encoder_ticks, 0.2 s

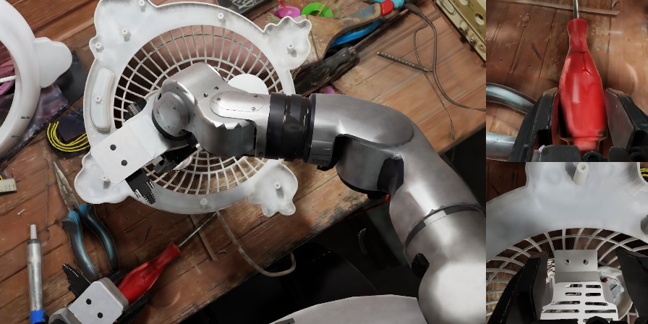R joints -64 -16 58 18 -7 38 56, 302 48 84, 11 41 -91, 95 24 22, 51. L joints 13 31 2 3 9 -15 -63, 158 130 20, 26 -72 -64, -96 -29 -7, 33. Camera 87 9 782, 21 -9 -97, -39 -92 0
1322,1871,2706,2253,1973,2485,2682,51,2201,2400,2068,2079,2148,1877,1326,33

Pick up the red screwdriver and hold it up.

1318,1869,2703,2253,1975,2486,2686,52,2201,2400,2068,2079,2148,1878,1326,17
